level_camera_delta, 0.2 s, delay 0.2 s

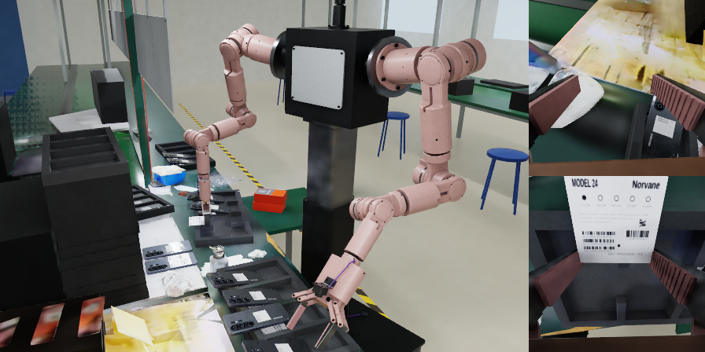R -227 798 1661, 1 100 1, -17 -1 99, 76. L 80 657 799, -56 68 -48, -64 2 77, 81. Base. Camera 849, 0 34 94, 100 0 0

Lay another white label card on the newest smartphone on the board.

R464492419500490499493 L500500500500500500500
